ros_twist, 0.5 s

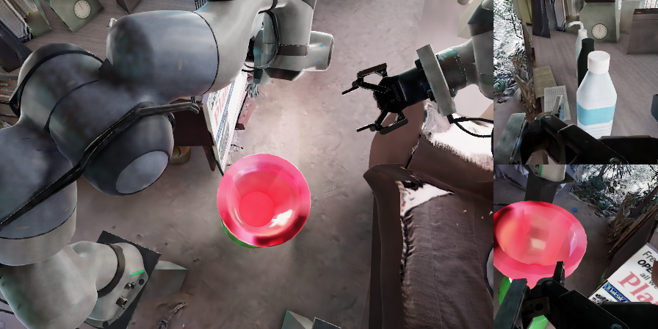R 530 -120 486, -47 74 -48, 66 66 36, 88. L 632 294 458, 6 95 -30, 100 -7 0, 88. Camera 124 -16 1041, 34 13 -93, 35 -94 0

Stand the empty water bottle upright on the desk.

finished: true
